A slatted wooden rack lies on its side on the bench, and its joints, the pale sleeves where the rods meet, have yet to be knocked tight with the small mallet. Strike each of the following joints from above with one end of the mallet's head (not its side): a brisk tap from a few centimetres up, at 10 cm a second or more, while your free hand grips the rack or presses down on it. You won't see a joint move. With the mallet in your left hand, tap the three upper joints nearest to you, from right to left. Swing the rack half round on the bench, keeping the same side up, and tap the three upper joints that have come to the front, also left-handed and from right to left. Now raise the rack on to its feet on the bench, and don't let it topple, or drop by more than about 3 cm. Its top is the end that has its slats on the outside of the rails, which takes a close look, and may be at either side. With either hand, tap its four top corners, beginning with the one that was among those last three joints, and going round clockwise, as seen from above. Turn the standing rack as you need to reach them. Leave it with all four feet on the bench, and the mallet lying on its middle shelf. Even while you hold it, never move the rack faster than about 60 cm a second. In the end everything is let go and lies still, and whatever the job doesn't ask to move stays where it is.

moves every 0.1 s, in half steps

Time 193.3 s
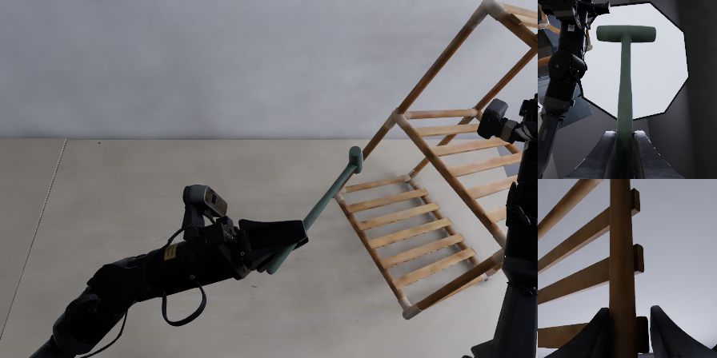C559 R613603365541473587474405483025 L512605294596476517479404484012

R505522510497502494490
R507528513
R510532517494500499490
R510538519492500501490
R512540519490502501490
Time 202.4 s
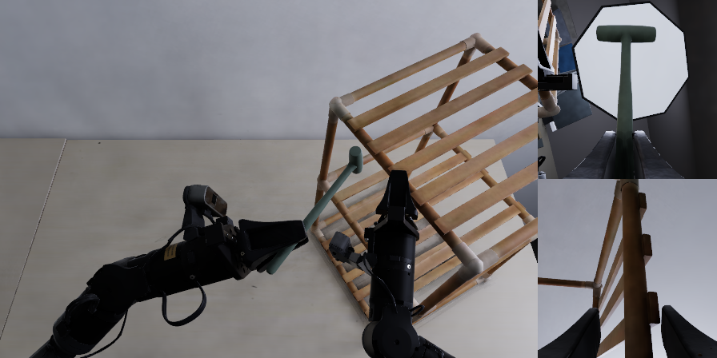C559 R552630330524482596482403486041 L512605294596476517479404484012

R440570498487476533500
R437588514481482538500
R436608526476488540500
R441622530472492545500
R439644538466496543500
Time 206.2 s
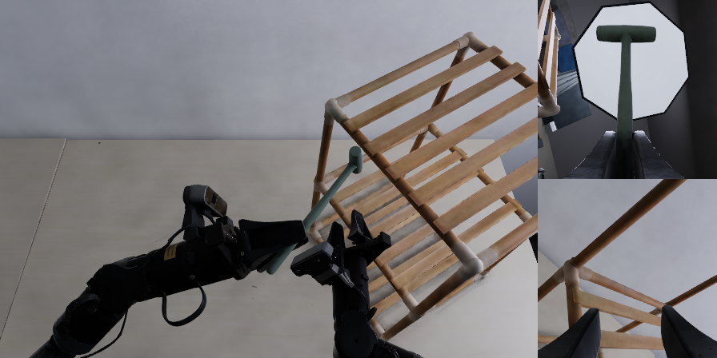C559 R534667330513526596568428510040 L512605294596476517479404484012

R457578514483506538500
R457578510485508538500
R455578510485508538500
R455580508487510535500
R455580508487512535500
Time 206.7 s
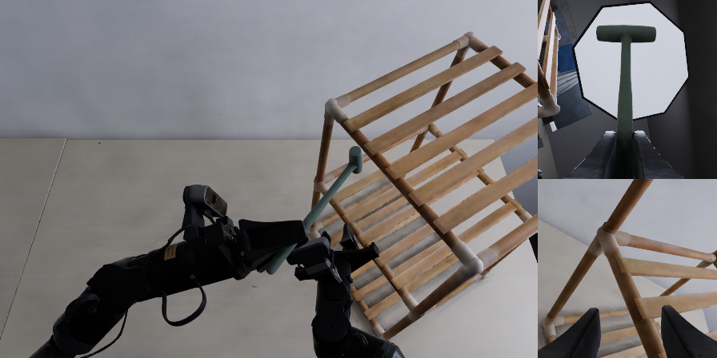C559 R531684332519542589585448506040 L512605294596476517479404484012

R456580506487512533500
R458580506489514533500
R463580508489518531500
R463582510491518531500
R467582511491522529500
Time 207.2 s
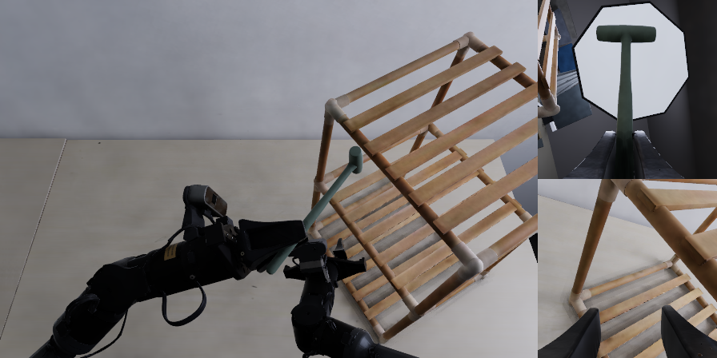C559 R530702333528555579594466491040 L512605294596476517479404484012

R469580513493522529500
R471578515495524529500
R471576517495526529500
R472574519495528529500
R474574519495530529500
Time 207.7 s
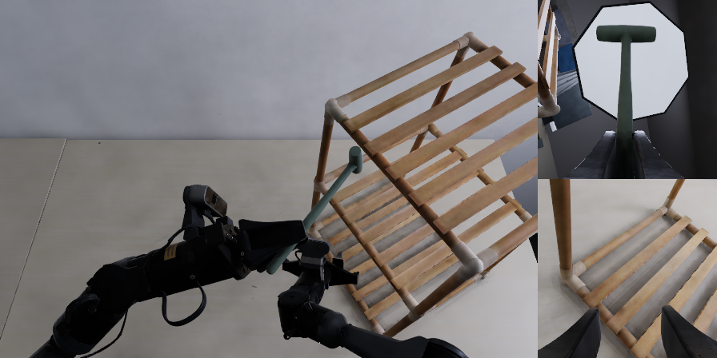C559 R533719335540565565591478466040 L512605294596476517479404484012

R475572516495530529500
R475570516494530527500
R475566516494530527500
R475564516494530527500
R477562516494532527500
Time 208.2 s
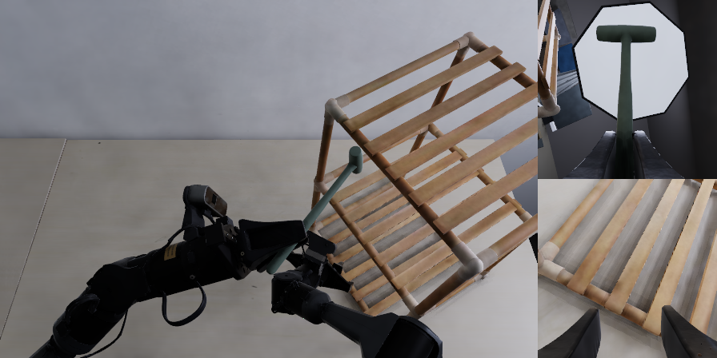C559 R536733337548575546579487440040 L512605294596476517479404484012

R480562518496532524500
R484562522496532524500
R488560525496532522500
R501558534496532520500
R512554541498530518500
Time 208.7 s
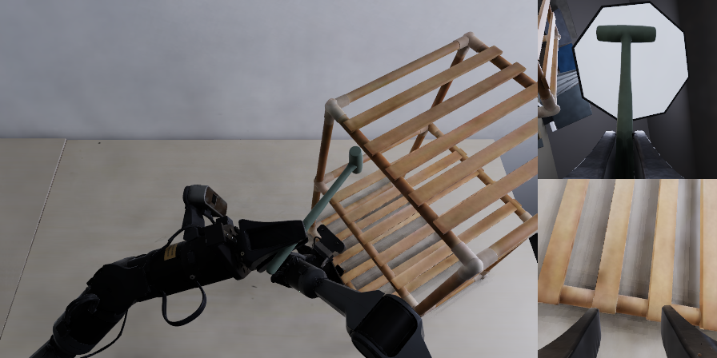C559 R540744339550583527560490420040 L512605294596476517479404484012

R520544546501520514500
R518534546505510510500
R512524547507502507500
R496516541507494507500
R489514537509490507500
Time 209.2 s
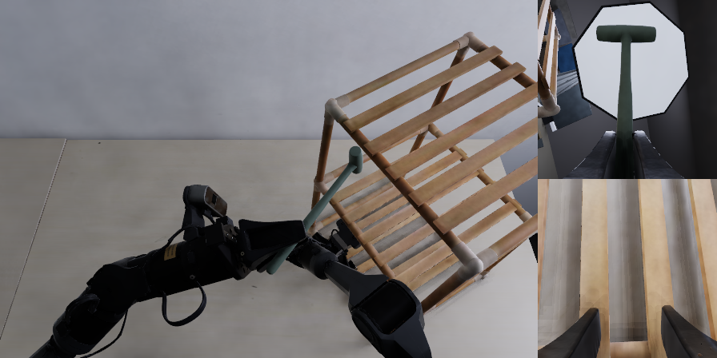C559 R550751344551585515545489411040 L512605294596476517479404484012

R487514535509488507500
R489516535509488505500
R491516533506488503500
R491514531506486501500
R491514531506486501500
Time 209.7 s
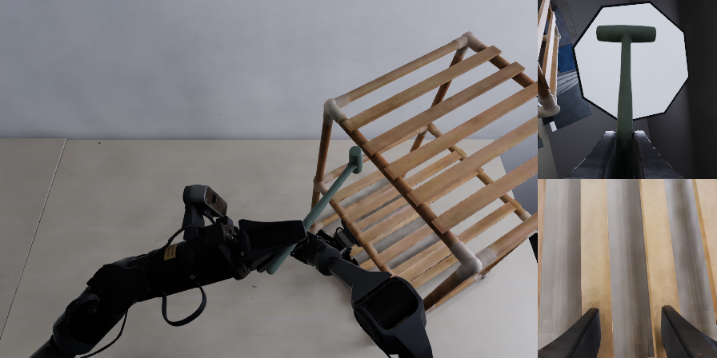C559 R553752345550585514543490410040 L512605294596476517479404484012

R491516531506486501500
R491520531506486501500
R489518529506486503500
R484518526506486503500
R482518524506484503500
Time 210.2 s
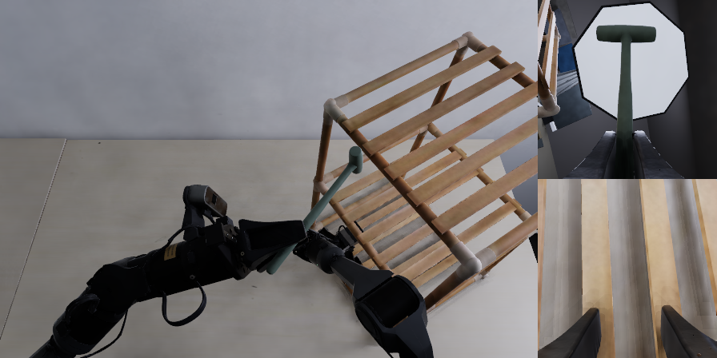C559 R554752347550585515543490410040 L512605294596476517479404484012

R480518522506484503500
R480518522504484502500
R480518522504484504500
R480518522504484504500
R480516518504486504500
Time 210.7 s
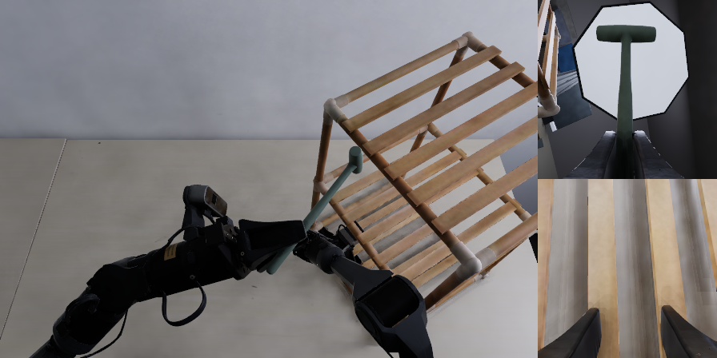C559 R555752348551585517545491411040 L512605294596476517479404484012

R481516514502490504500
R483516508500494504500
R486514503
R488512499
R490512499
R490512501
R490512501
R490512501
R490512499
R490512499
R490512501
R490512501
R490512501
R490512499
R497518514503498506500
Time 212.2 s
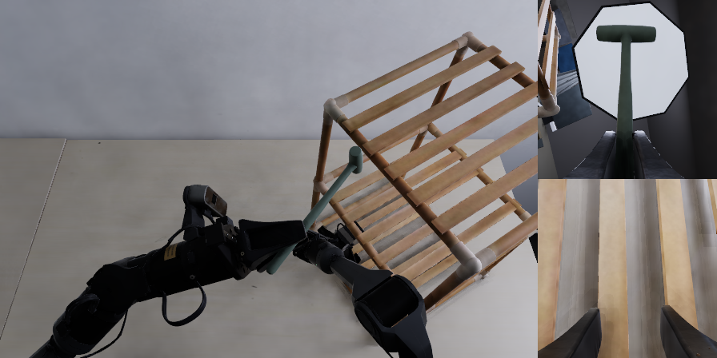C559 R554752350550584520547493412039 L512605294596476517479404484012

R503524530507496507500
R509536531505496508500
R530522525
R532500519506504497490
R527496512504506498490
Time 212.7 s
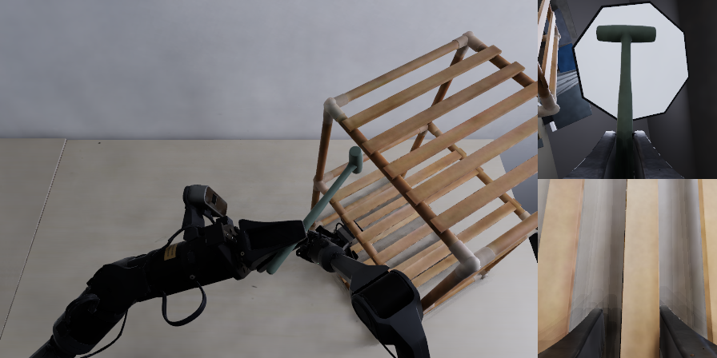C559 R553759354544586524551497414033 L512605294596476517479404484012

R522496504502506498495
R520496502
R520496502
R520496502
R520496502500504496469
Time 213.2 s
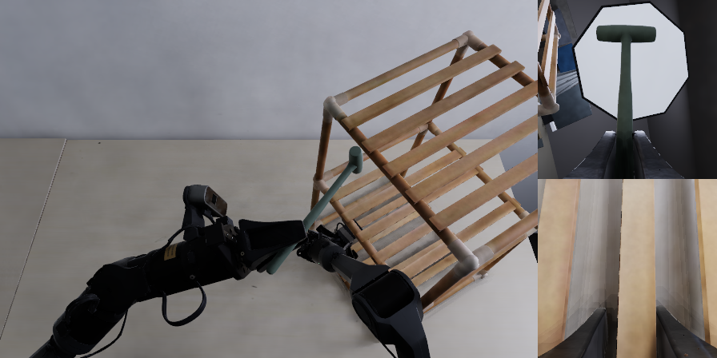C559 R554759354544586524550498414026 L512605294596476517479404484012

R520496500500504496469
R516494500500502496480
R516494500500502496479
R516494500498502496479
R516478500
R518458500
R513460509500496500490
R504464518502490504490
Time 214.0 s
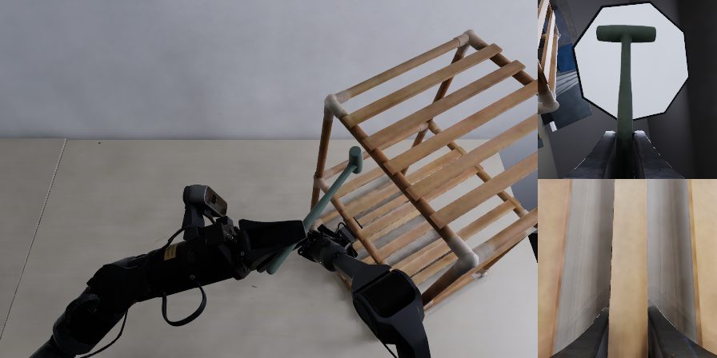C559 R554759354544587523550498413021 L512605294596476517479404484012

R490464521507480505490
R480464522509472507490
R464464519509464511490
R447464517511458513490
R437464516511454513490
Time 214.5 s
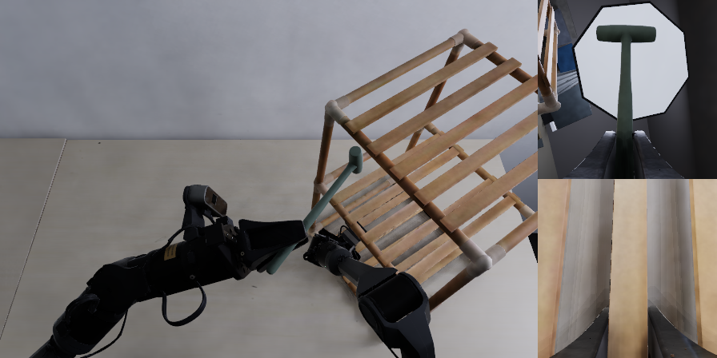C559 R554759352540588526556499417021 L512605294596476517479404484012

R425464515511450513490
R417464516509446513490
R415462512507444513490
R413464510507444511490
R412464508507444511490
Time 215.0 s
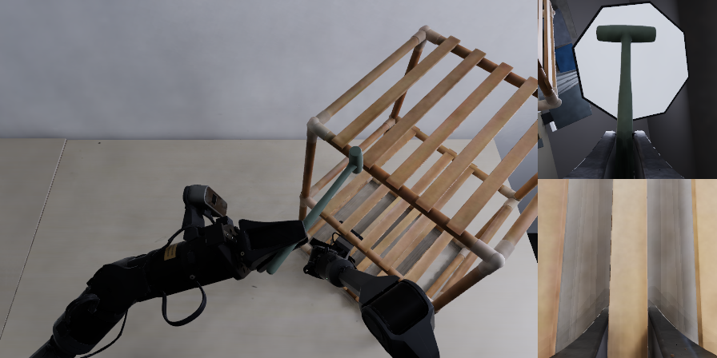C559 R548759348531590531569500428021 L512605294596476517479404484012

R412462506507444511490 L526504498498502504490
R414462506507444511490 L554506493497506508490
R414462504509444509490 L574508493497506510490
R414462502509446509490 L582512496495506511490
R414462500509446509490 L582512496497502510490
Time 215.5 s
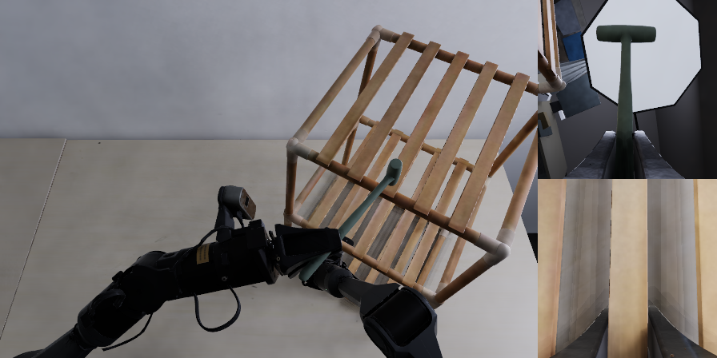C559 R540759344521591535583501445021 L522606292598482512484402485012

R416462500509446509490 L580510495497502508490
R419462498509448507490 L580508495
R419462496509448505490 L578506495
R500500500500500500490 L500500500500500500490
R500500500500500500490 L500500500
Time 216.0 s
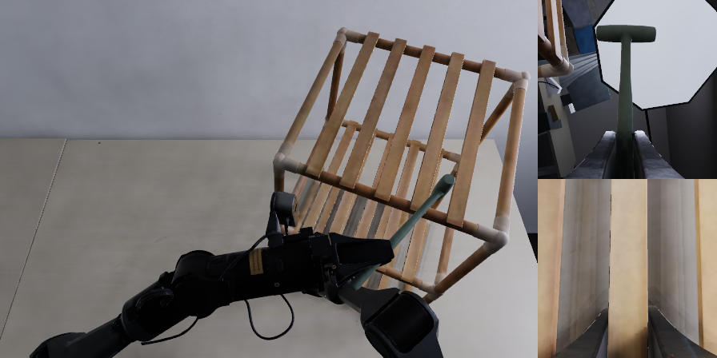C559 R534759341514592536591502459020 L536609290599488510489401487012

R496494504 L494494499
R496496502 L500494496
R496496502 L500494500
R496496502 L498494502
R496496502 L498494502
R496478502 L500494502
R498460502 L500494502
R490456499500492502490 L498496502
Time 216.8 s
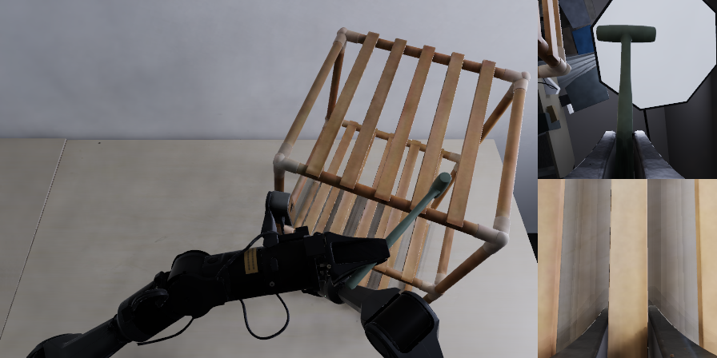C559 R534759341514593535591502459020 L535609290599487510488402486012

R484454498498486502490
R476452498500480500490
R466450499502474500490
R458450502504468500490 L522502500
R450450503506464499490 L544502500498498498490
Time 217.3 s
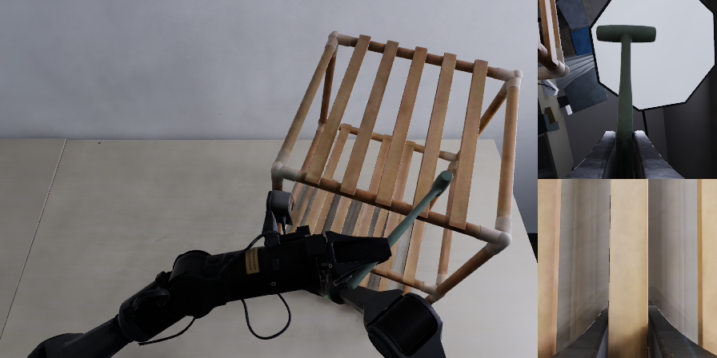C559 R532759337512595530593500464020 L537608290598486511487402486012

R444450505506460499490 L562504500498496496490
R438450508508458501490 L569506504496496496490
R439450512510458501490 L569504504497494492490
R439450514512462503490 L560500502497494490490
R449448515512470503490 L542498502499496492490
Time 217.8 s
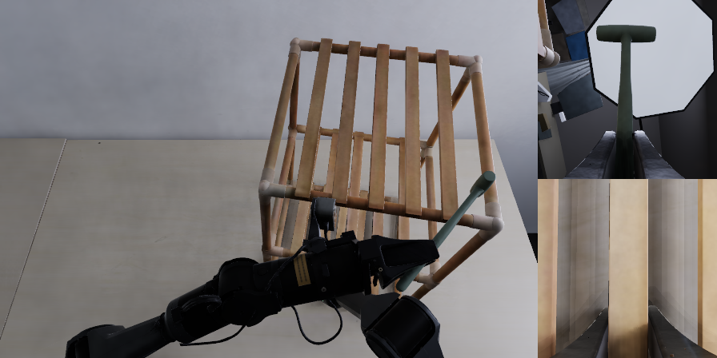C559 R526759334507595529598498481020 L551610290598483514485402487012

R459454518513478505490 L532498503499498492490
R470458521513488505490 L528496501499498492490
R476460522513492505490 L526494500499498490490
R476460520513494505490 L524496498497498492490
R476462520513494505490 L520498500499498494490
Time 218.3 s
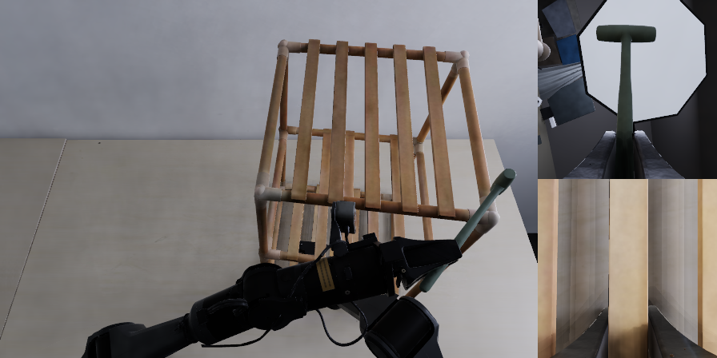C559 R525759334506595530599499484020 L557610290596479515480403488012

R476468522513494507490 L512498501
R476474522513496507490 L504496500
R476478520511496507490 L500496500
R476482520511496507490 L500494498
R478480520511496507490 L500496500
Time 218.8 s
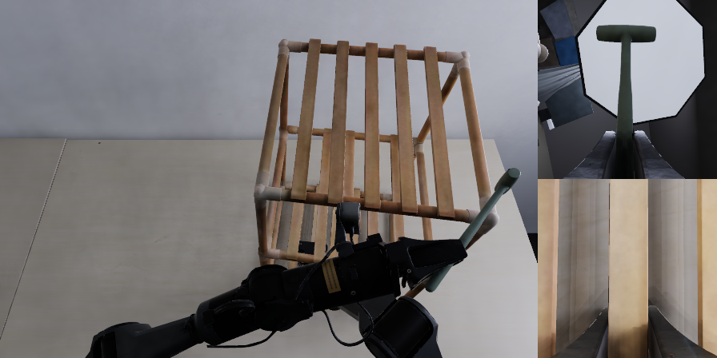C559 R524759334506595531599499484020 L558610290596478516479403488012

R478480520509496507490 L500496500
R478480518509494505490
R478480518509494507490
R480480518509496507490
R480480518507496505490
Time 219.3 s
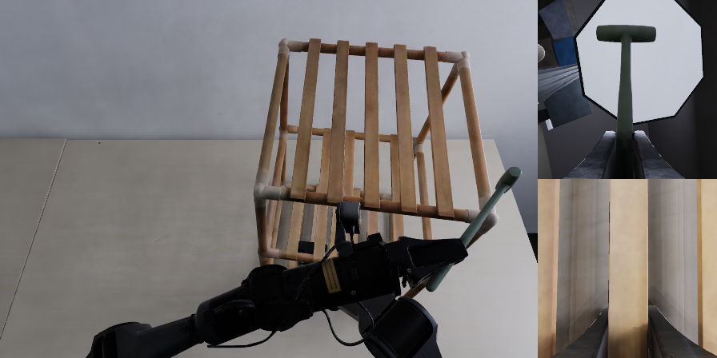C559 R524759335506595532599499484020 L558610290596477516479403488012

R480480518507494505490
R478480518507494505490
R478480518507494505490
R477480516507494505490
R480480518507494505490
R480480518507494505490
R480480518507494505490
R477480516507494505490 L509502489
R477480516507494505490 L520504478
R477480516507494505490 L519530484489504509490
R480480518507494505490 L512556495480506520490
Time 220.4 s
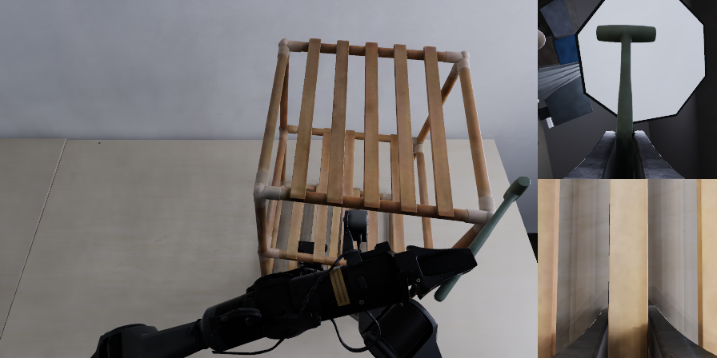C559 R524759335506595532599499484020 L560610287596478516479403489012

R480480518507494505490 L507578505471506529490
R480480518507494505490 L505592510467506537490
R477480516507494505490 L497534506485502515490
R477480516507494505490 L490482503508498495490
R479480516507494505490 L484462503519494488490
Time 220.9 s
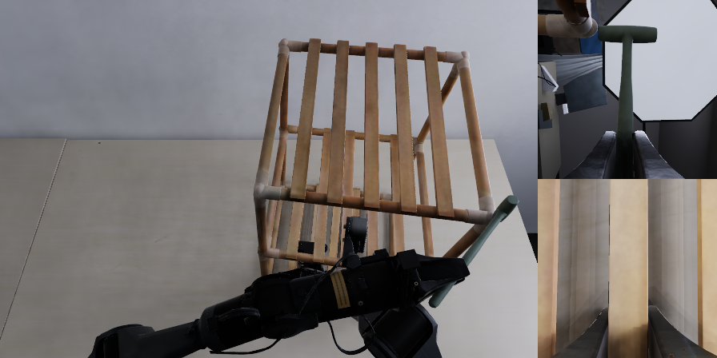C559 R524759335506595532599499484020 L561617287598489514489401500012

R480480518507494505490 L474440504526492481490
R480480518507494505490 L451450509517492490490
R480480518507494505490 L427464513510494501490
R477480516507494505490 L409480515501494510490
R477480516507494505490 L405496515498496516490
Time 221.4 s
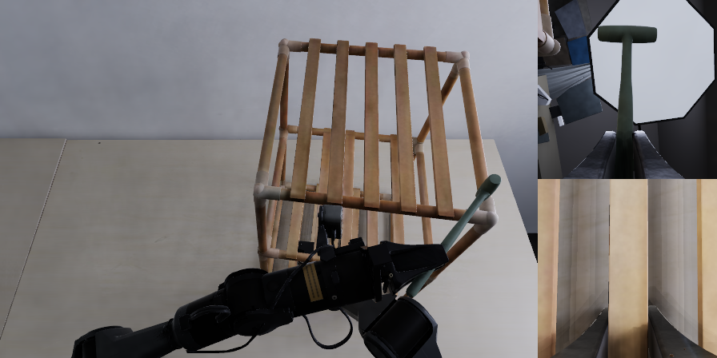C559 R524759335506595532599499484020 L550610289597485517486401491012

R477480516507494505490 L409506513496496518490
R480480518507494505490 L411512512496496516490
R480480518507494505490 L411510512497494514490
R480480518507494505490 L407506513499494510490
R479480516507494505490 L411504510501494508490
